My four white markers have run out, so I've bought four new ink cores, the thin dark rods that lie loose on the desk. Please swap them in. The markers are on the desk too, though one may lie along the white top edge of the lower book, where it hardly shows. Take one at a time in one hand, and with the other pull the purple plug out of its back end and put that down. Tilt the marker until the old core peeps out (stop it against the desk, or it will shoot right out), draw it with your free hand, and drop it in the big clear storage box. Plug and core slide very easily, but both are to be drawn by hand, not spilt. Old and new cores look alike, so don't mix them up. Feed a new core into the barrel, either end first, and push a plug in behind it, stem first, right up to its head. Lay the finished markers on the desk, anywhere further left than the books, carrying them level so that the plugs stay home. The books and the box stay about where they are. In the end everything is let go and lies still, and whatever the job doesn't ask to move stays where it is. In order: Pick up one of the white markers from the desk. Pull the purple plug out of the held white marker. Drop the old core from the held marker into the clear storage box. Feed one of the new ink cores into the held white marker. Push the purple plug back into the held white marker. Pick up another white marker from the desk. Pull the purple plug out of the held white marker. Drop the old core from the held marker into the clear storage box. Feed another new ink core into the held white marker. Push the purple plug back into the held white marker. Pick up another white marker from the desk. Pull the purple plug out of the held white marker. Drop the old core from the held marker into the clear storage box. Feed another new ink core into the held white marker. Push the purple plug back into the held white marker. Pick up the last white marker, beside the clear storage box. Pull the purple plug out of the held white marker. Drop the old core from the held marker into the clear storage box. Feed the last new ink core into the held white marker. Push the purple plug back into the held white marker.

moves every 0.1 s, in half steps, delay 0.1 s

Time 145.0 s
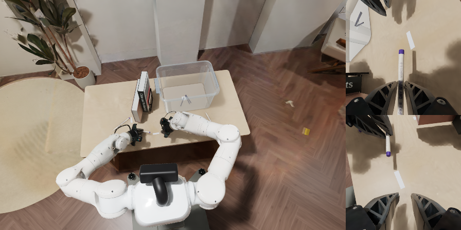C561 R478819398450585515528499596024e566728346 L440822398542574553488562422009e373749301

R632502511496536494500 L414504491456494508491
R634502511496536496500 L412504491454494508491
R634500511496536498500 L416504494454492508491
R634500509498538498500 L420506496456492506491
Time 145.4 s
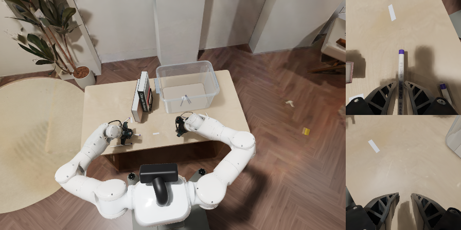C561 R505820401458587525552500586024e581726336 L423824394535590524489530405009e374745306

R634502511498538496500 L426512492458494504491
R634504509498538498500 L442520497470494504491
R634502511500538500500 L458524500480494503491
R636502511502538500500 L478526499488498501491
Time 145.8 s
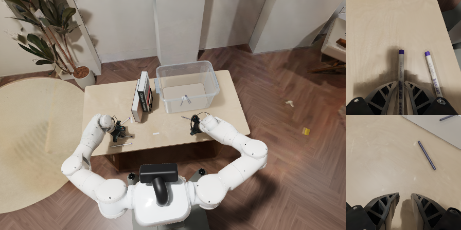C561 R535820404469588535575500566024e592725323 L410829391532595499492502400009e379746315

R634502511502538500500 L490524501
R630504509502538502500 L498516502
R628504511504536502500 L496510500
R602510507504528500500 L498504500
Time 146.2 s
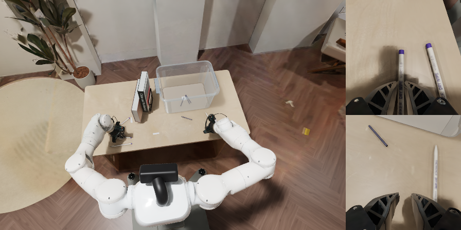C561 R560821406478587544589500545024e597724315 L409832392532595497493500400009e381747317

R574514504502522500500
R536514500500512500500 L498502500500500500514
R518512499 L498502500500500500511
R504508500 L498502500500500500508
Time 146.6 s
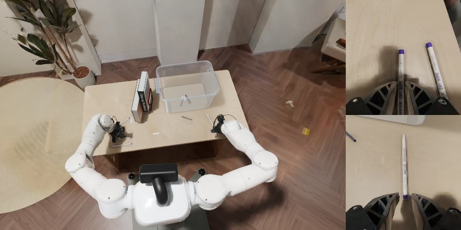C561 R570823407483587547593499536024e598724312 L408832391532595497493500400015e381747317

R502504500 Le498490504
Le498490504
hold
hold
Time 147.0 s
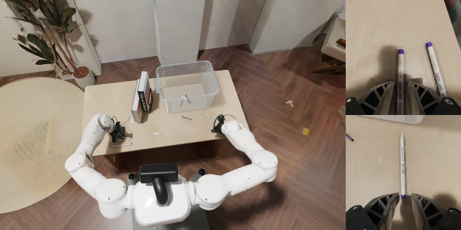C561 R570823407483587547593499536024e598725312 L408832391532595497492500400019e381746318

hold
hold
hold
hold
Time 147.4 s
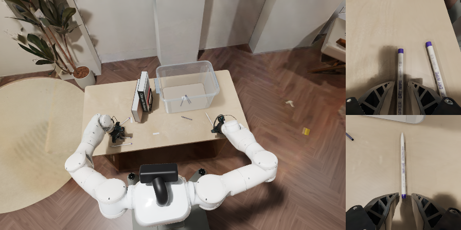C561 R570824407483587547593499536024e598725312 L408833391532595497492500400019e381746318

R498508506
R495516512500498502500
R491530518500496502500
R491538522500496500500
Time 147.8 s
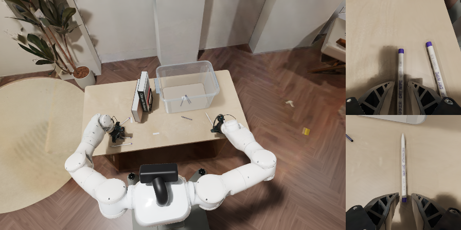C561 R570825409481586547593500536024e597726315 L408832391532595497493500400019e381746318

R493536514
R496532508
R500522502
R498514498
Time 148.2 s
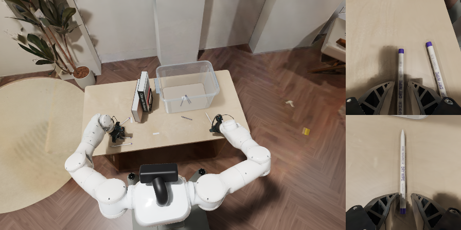C561 R568832412481586547593500538024e594728319 L408832391532595497493500400019e381746318

R500506498
hold
R498502498500498500475
R498502498500498500475
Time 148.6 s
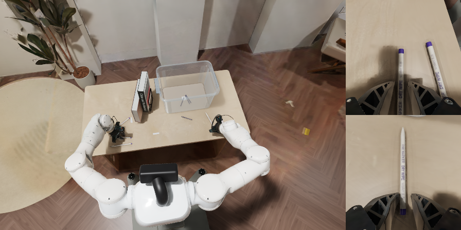C561 R568832412481586547592500538011e593729320 L408832391532595497493500400019e381746318

R500502498498500498489
R500502498498500498491
R500502500500500500491
R500502498500500500491
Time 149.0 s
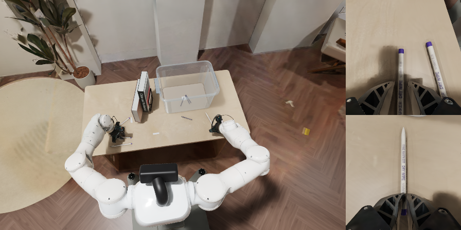C561 R568832412481586547593500538009e593729320 L408832391532595497493500400019e381746318

hold
hold
R500492496
R500484496
R486468493500494500491
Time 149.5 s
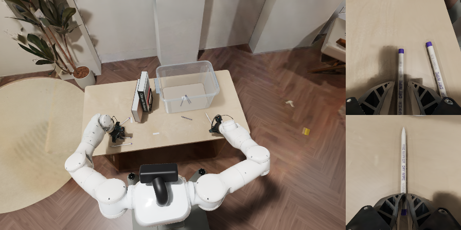C561 R568832411481587546592500538009e594728319 L408832391532595497493500400019e381746318

R470454490502488500491
R435456485502476500491
R409462479502468500491
R385472476502462502491
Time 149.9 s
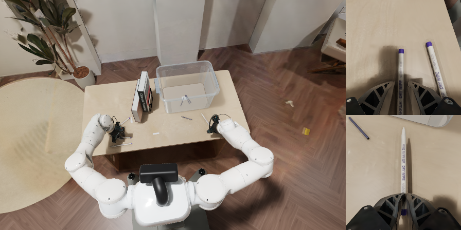C561 R556825407475587542585499552009e595726318 L408832391532595497493500400019e381746318

R377478475502460502491
R371484481502460502491 L500492500500500500508
R371486487502462502491 L500486500500500500508e494482502
R371490487500462500491 L510472503506500498505e484478493
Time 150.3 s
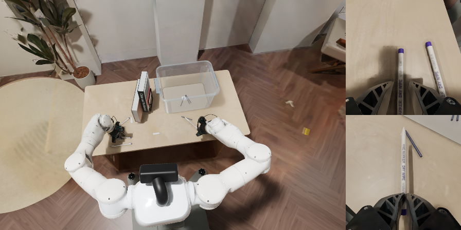C561 R535822403464587535570500571009e592725322 L408832391533594497493500400024e380745317

R369490487500462500491 L516464503510502499500
R368488489502462502491 L538462504524506491500
R370488489502462502491 L558464509537510486500
R372488491502462500491 L570472500543512484500
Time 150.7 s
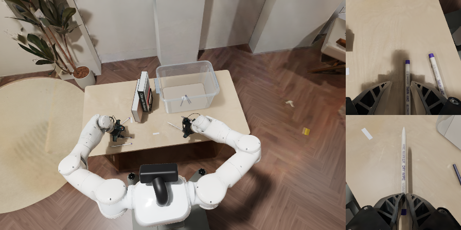C561 R505821399455586522545501589009e581726335 L414824394538592513490518402027e375741311

R372488491502462500491 L578474500547512484500
R376490495502466500491 L578476498549510487500
R378490498502472500491 L580476498551510487500
R386490506502480502491 L578478496549508489500
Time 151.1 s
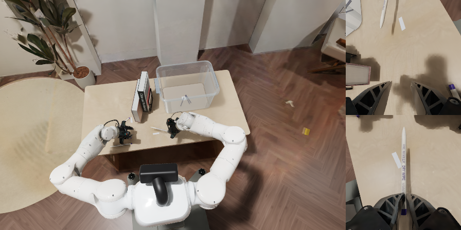C561 R483820397452587512525500597009e568727345 L428818396547579540488550414027e370740301

R391492512502488502491 L576482496546506492500
R415496514 L562494499534506496500
R431496510 L552504503522504495500
R459496512 L532508508512500497500
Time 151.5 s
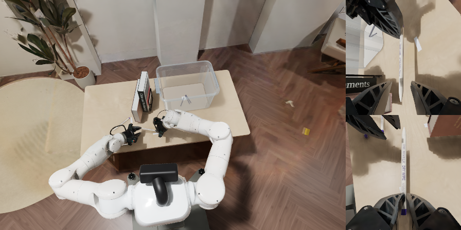C561 R462820398450586509518500598009e553729351 L442814399553559561489576436027e370742297

R476496509 L518512503
R492496506 L504508502
R496496504 L502504500
R498496502
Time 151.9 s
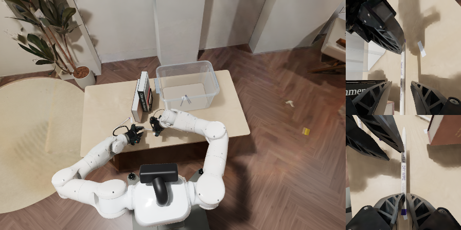C561 R460820399450586509518500598009e550730352 L444815399554558561490577437027e371744298

R498496502
R496496502
R498496502
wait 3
L502504504500502500494
L504506508498502498494
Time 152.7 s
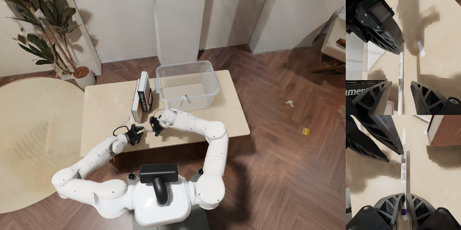C561 R459819399450586509518500598009e550730352 L444816399553558561489577437025e371745299

L507508512
L509510517500502496500
L509510515
L505508512
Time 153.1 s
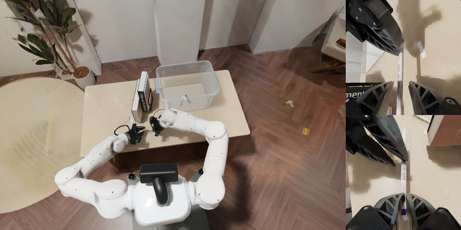C561 R459819399450586509518500598009e550730352 L446818401555558560490576436022e373747301

L507502510
L506502508
L502500504
hold
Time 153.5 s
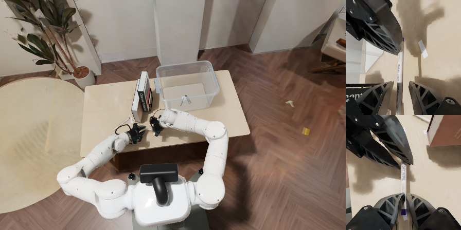C561 R459819399450586509518500598009e550730352 L447819403555558560490576436022e374748302

L502496502500502498478
L502496502500502498478
L500498500500500500491
L500498500500500500491
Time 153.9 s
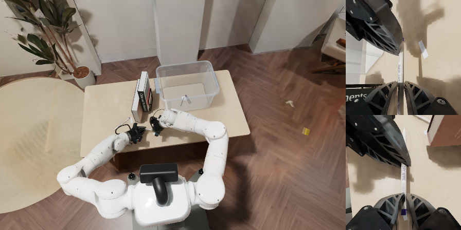C561 R459819399450586509518500598009e550730352 L447819403556557560490576436009e374748302

L500498500500500500491
hold
R500500500500500500514
R500500500500500500510
R500500500500500500507
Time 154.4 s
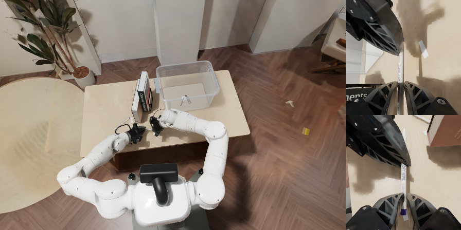C561 R459819399450586509518500598014e550730352 L447819403556558560490576436009e374748302

hold
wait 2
R506500500
R512500499500500498500
R518500495
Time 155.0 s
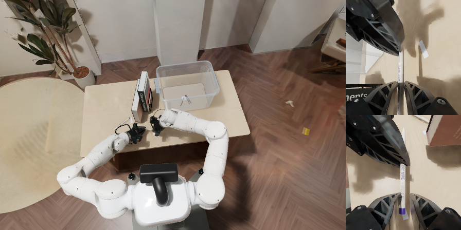C561 R460819400450586509518500598018e551729352 L447819403556558560490576436009e374748302

R523502491498500496500
R522504495
R514502495
R508502494
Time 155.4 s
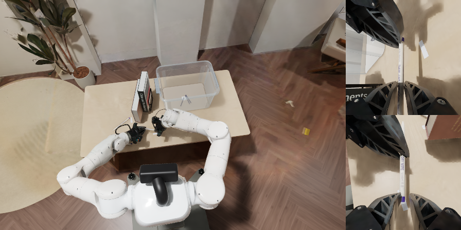C561 R464819399452587509518500598018e553728352 L447819403556558560490576436009e374748302

R502502496
R500502498500500500481
R500502498500500500481
R500502498500500500492
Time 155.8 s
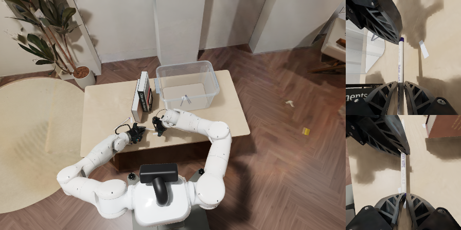C561 R464819399452587509518500598007e554728352 L447819403556558560490576436009e374748302

R500502498500500500494
R500502498500500500494
R500500498500500500494
R508500496
R518500495
R534500494
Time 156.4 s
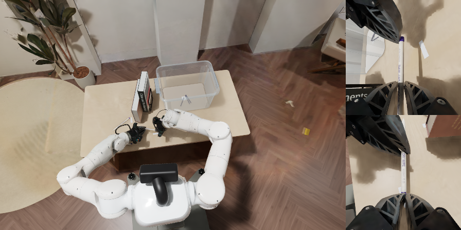C561 R465819398451587509518500598007e555728351 L447819403556558560490576436009e374748302

R544500492
R551500491
R551498491
R548512499
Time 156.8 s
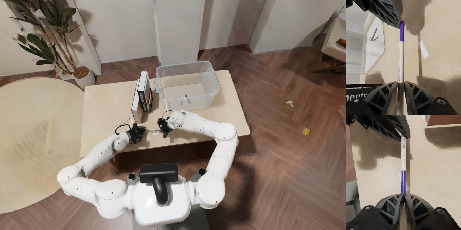C561 R474819397451587509518500598007e561727349 L447819403556558560490576436009e374748302

R546526506 L500502500
R543546514500498500494 L500512500501500510492
R541558518 L500522498503498518492
R529554512 L506524496505498526492
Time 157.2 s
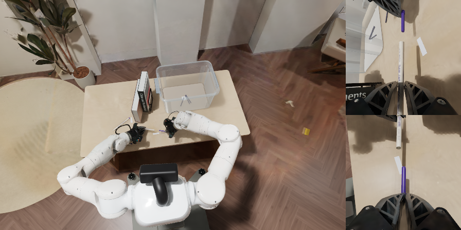C561 R483825399451586509517499598007e565728347 L446821403552560561487576437009e374749303

R516542501 L506526494506500530492
R506524498 L510510495506500532492
R502514498 L508500496504500534492
R498506498 L514486499506502532492
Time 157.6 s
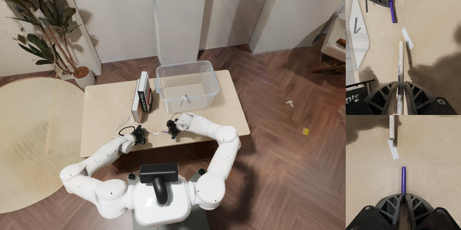C561 R486832400451587509518499598007e564732347 L446825402536568564470573439009e376750305

R498504498 L514486499506502532492
R498502498500500500515 L512488499505502524492
R498500498500500500515 L510490499505502516492
R498500498500500500511 L502496500504500508491
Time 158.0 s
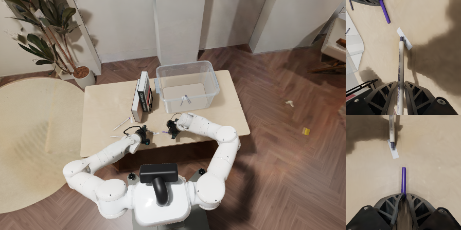C561 R486832400451587509518499598014e563732347 L448823402522571566455568442009e378750309

R500500500 L504500498
hold
hold
R490490501500500502500
R480480503
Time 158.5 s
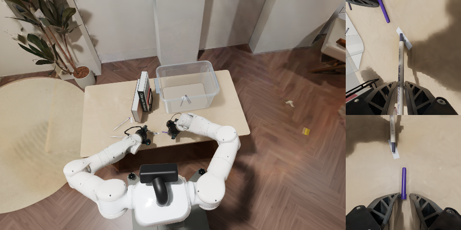C561 R486832399451587509518500598020e563732347 L448823402521571567454568443009e378750310

R450478499501498512500
R422482496503498520500
R420498492503498522500
R424504492505498522500
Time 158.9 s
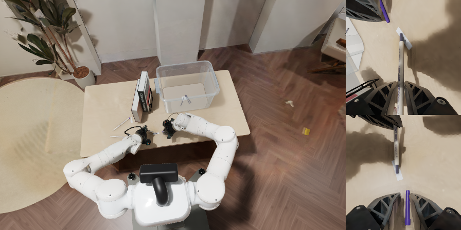C561 R475829399443582510517500599020e561734348 L448822402521571567453568443009e378750310

R450512495501500512500
R470516496
R482512503
R486510501
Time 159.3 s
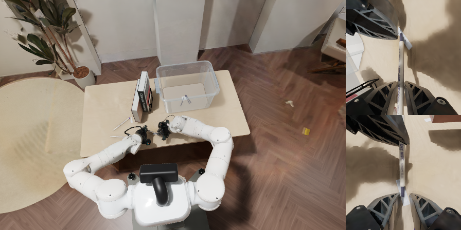C561 R466832398437577510517500599020e557738348 L448822402521571567453567443009e378750310

R492504502
hold
R498498502502500502480
R498496502502500502480
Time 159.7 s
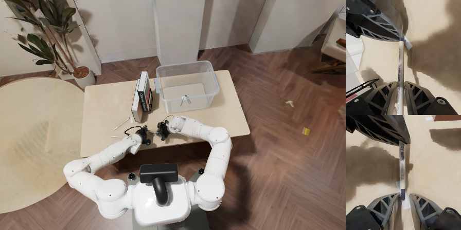C561 R465832399437577511517500599009e556739348 L448823402521571567453567443009e378750310

R500498500500500502491
hold
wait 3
L490494501
L480488503
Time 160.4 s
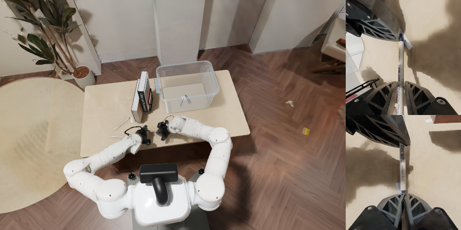C561 R465832398436576511517500599004e556739348 L448822402521571567453568443009e377749309

L460478508
L447472509
L441468513
L443466511
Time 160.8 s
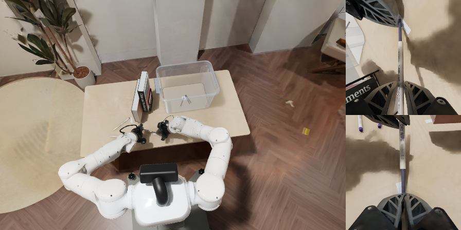C561 R465832399436576511517500599004e556739348 L439818403521572567453567443009e374745306

R506494498 L453470510
R510488499 L465476510
R528466499 L484488505
R542448500500504498497 L492494504
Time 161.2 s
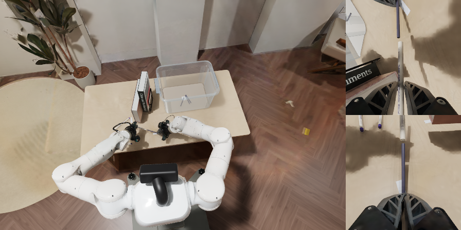C561 R468829398436576511517500599003e560736347 L432814405521571567453567443009e371741303

R565430515500514498497 L500498502
R575418524500522498497
R588412537502528498497 L510502501499500490492
R588410539502530500497 L518504499497500482492
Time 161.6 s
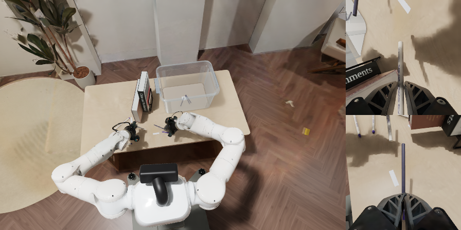C561 R483815403440578520531500595003e573728342 L433813405523571567455569443009e371741303

R592408543502532500497 L526512495495500476492
R590408543504532500497 L532514494494500470492
R590408543504532502497 L532516494494500470492
R592408541504532502497 L530516494494500470492
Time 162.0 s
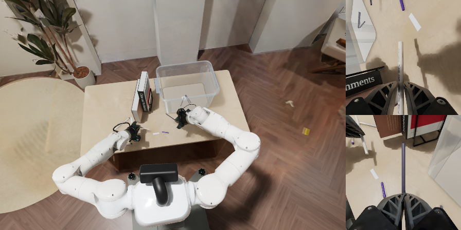C561 R503797411446577534553499585003e585721332 L439815404537567564470574440009e372743302

R592408541504532502497 L532516494494500470492
R590408541504530504497 L532516494494498470492
R590408545506530504497 L526514495495500476492
R592410547506532504497 L516512497497500484492
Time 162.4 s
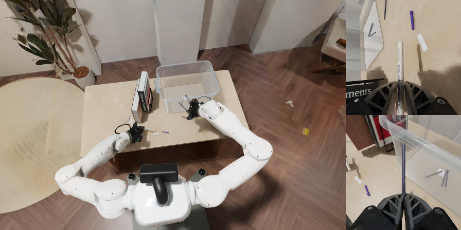C561 R522779420454575547571499571003e591717325 L446818402551560561485576437009e373746302

R569428564506528504497 L506506498498498492492
R546446581506522504497
R509474603504516504497
R486490619502512504497
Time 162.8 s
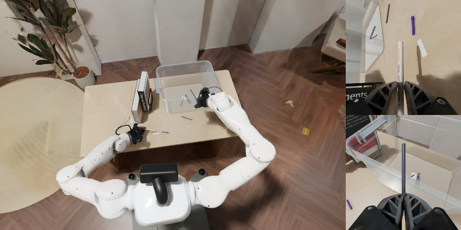C561 R533768436461572557582499557003e588715328 L447819402553559561488576437009e373747302

R474500621502510502497
R478502619502510502497
R483502589500506502497
R489504559500506500497
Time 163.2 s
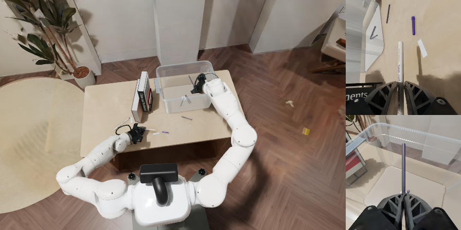C561 R528767458463571560585500552003e574715342 L447819402553559561488576436009e373747302

R497504528
R494506508
R496504500
R496504498
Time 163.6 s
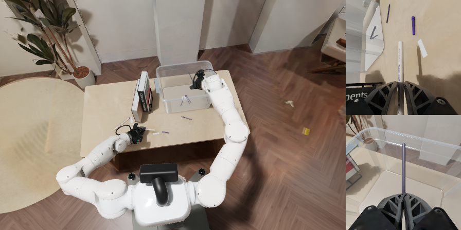C561 R528767462465570562587500550003e568715346 L447819402553559561488576436009e373747302

R496504498
R494504498
R496502498
hold
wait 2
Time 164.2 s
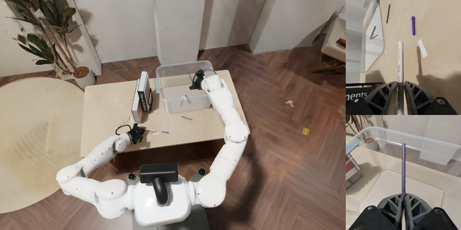C561 R528768462464571561586500550003e568715346 L447819402553559561488576436009e373747302

R500500500500498500519
R500500498500498500519
R505498476500498498507
R509498452500496498500
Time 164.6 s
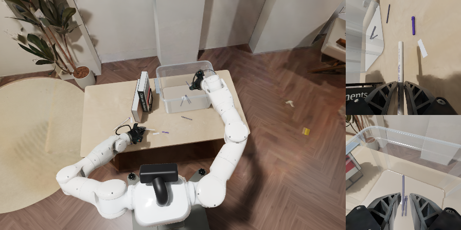C561 R528768461464571561586500551019e570715344 L447819402553559561488576436009e373747302

R514496417498492498500
R516496389498488496500
R519498377498486494500
R519504377498486494500
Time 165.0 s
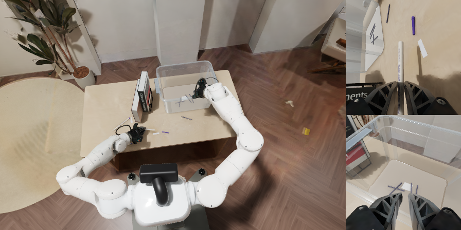C561 R531769440463573557582497557016e585714332 L447819402553559561488576436009e373747302

R513532403496480492500
R510558428497476490500
R504592462495470490500
R503618482493466490500
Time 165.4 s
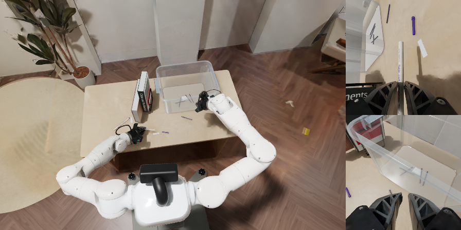C561 R532779425458576549570493571016e591716324 L447819402553559561488576436009e373747302

R502632492493466488500
R502630492493466488500
R502630492493466488500
R502628494493466490500
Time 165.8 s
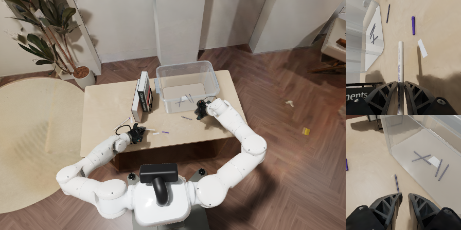C561 R532804424454582535549490587016e585721332 L447819402553559561488576436009e373747302

R504610494494472492500
R506592496496480494500
R504556498496490496500
R504532496
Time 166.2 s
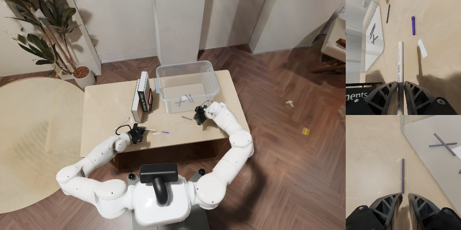C561 R532822423453584525534491593016e577728339 L447819402553559561488576436009e373747302

R502512498
R502506498
hold
hold
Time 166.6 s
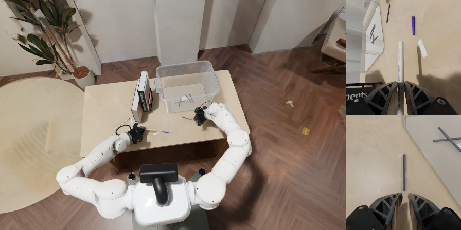C561 R532823424453584525534491593016e575729340 L447819402553559561488576436009e373747302

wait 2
R496510500
R490518505
R483530509500502500500
R481536513
